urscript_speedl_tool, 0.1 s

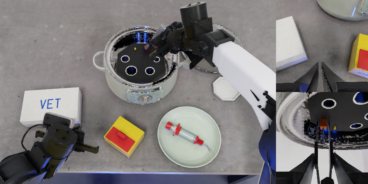R 51 579 491, -54 63 55, -71 0 -71, 28. L -170 658 230, 18 70 69, 96 3 -28, 4. Camera 754, 0 88 47, 100 0 0

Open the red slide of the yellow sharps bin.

speedl(in_tool([-0.024, 0.001, -0.049, 0.00, 0.00, 0.00]), a=5) # right
rq_move(174) # right
speedl(in_tool([0.020, 0.139, -0.009, -0.30, -0.18, 0.32]), a=5) # left
rq_move(244) # left
